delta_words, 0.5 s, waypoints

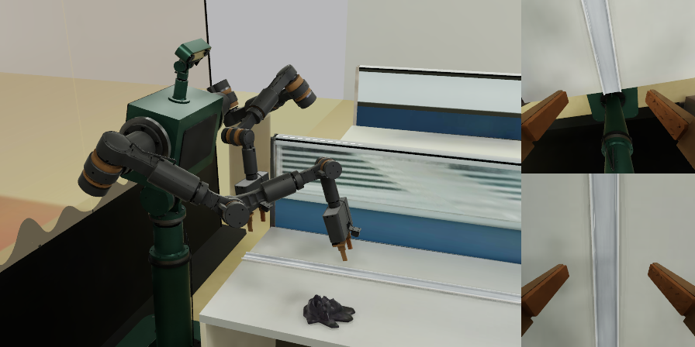R 262 859 1668, 28 95 -10, -32 0 -95, 72. L -12 810 1766, 10 99 -3, -49 2 -87, 72. Base. Camera 939, 0 34 94, 100 0 0

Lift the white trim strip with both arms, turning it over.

L right 30 down 47 near 12 tipnear 3 ccw 10 tipright 3 B500500500
